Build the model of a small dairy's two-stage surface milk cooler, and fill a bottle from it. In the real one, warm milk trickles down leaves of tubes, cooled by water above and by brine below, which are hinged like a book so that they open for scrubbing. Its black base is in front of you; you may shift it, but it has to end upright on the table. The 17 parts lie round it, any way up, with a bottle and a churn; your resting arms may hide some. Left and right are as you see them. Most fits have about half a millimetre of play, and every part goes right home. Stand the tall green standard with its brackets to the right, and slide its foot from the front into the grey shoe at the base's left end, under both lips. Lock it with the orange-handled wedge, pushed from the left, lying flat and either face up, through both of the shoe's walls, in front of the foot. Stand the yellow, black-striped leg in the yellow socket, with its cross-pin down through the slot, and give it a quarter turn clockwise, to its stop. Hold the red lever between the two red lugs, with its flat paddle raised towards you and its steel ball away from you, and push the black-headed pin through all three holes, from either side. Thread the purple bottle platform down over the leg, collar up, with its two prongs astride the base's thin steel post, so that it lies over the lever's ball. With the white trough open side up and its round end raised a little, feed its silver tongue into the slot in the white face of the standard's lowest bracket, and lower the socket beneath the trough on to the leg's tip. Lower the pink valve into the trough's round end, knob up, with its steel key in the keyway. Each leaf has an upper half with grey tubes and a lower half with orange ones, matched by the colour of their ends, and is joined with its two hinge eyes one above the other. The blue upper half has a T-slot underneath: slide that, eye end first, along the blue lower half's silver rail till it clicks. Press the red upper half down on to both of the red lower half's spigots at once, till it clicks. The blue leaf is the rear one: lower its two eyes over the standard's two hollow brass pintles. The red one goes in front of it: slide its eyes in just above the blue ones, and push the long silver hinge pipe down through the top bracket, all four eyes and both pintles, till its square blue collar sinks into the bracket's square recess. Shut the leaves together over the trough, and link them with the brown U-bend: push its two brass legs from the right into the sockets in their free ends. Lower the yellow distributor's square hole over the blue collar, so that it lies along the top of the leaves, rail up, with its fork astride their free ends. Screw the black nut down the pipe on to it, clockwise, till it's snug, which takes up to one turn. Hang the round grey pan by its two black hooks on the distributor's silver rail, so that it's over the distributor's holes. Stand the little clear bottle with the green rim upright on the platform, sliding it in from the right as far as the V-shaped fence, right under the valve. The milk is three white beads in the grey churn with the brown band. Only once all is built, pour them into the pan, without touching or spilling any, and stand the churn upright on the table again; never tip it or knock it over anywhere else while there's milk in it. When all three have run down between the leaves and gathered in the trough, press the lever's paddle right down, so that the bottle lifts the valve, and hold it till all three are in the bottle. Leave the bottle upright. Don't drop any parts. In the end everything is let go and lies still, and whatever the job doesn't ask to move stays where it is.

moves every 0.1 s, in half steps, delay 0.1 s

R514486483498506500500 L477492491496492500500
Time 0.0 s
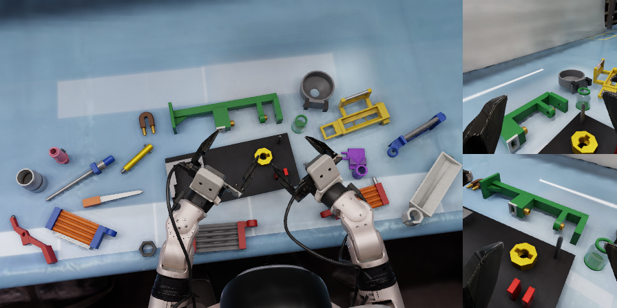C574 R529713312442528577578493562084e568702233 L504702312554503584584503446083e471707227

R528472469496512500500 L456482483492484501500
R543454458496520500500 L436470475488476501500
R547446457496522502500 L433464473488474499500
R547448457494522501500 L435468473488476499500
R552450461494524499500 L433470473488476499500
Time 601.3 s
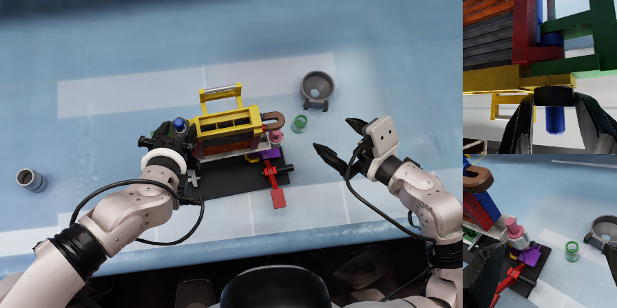C574 R545689314438540568578519559081e587679245 L479669310511558580401501514034e444628241

L502500500500502502512
L504500500
hold
hold
hold
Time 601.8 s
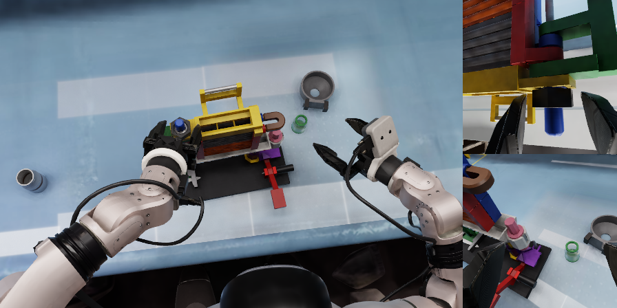C574 R545689314438540568578519559081e587679245 L479669310511559580401500514047e444628242

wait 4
L498500500500484498500
L498500500498468498500
L500502496498456496500
L498502496498454496500
L494500495498452496500
L492500495498450496500
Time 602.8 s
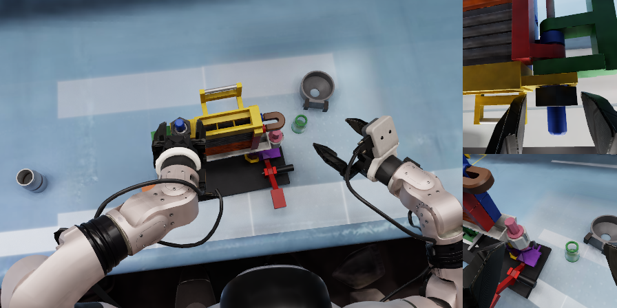C574 R545689314438540568578519559081e587679245 L479668311491558581401498490047e450625247

L492502495499450494500
L490500495501450494500
L490498497501448494500
L490498497500448496500
L488498497500448496500
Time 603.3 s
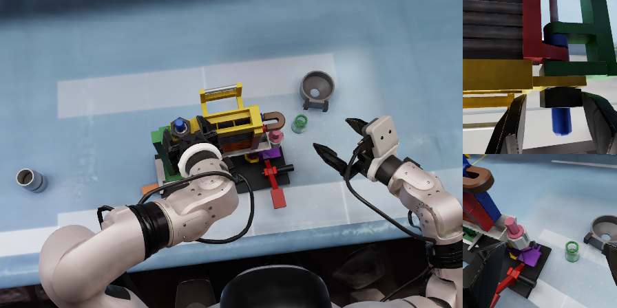C574 R545689314438540568578519559081e587679245 L480669310464558573410498457047e460623254

L486496496500448496500
L486496496500452496500
L486498496502454496500
L488498497502470496500
L488496499502484496500e515492496
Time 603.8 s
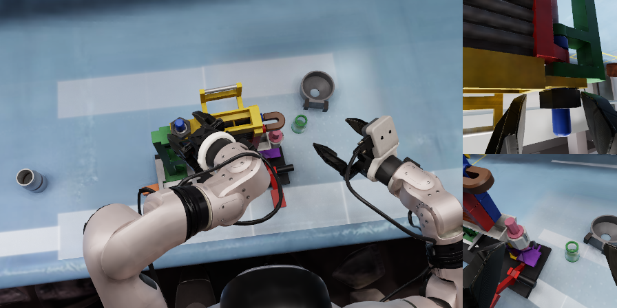C574 R545689314438540568578519559081e587679245 L479669310443558558428498431047e471623259

L488496499500492498500e505490490
L488498499500494500500
L490498499
L490496499
L492498499
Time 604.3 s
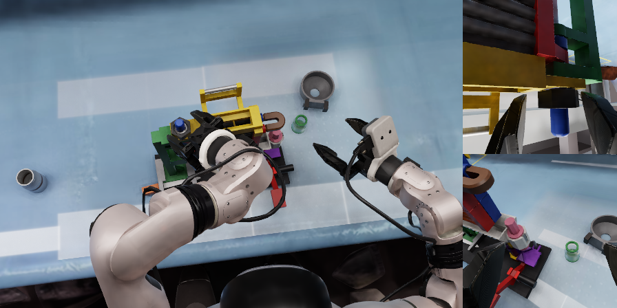C574 R545689314438540568578519559081e587679245 L479669309441559556431499428047e473623259

L494498499
hold
hold
hold
hold
